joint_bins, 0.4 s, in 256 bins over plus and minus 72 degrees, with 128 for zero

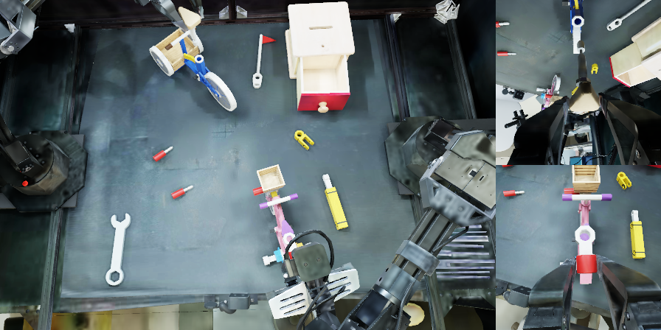R joints 50 29 -22 -39 108 121, -236 -111 182, 70 20 -69, 28 -96 1, 21. L joints 44 18 -27 -30 97 -94, 225 74 267, -36 -34 -87, 68 -74 1, 33. Camera -290 -27 914, 30 0 -95, -3 -100 -1

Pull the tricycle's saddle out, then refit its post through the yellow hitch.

130 134 128 131 126 136 0 128 128 128 128 128 128 0
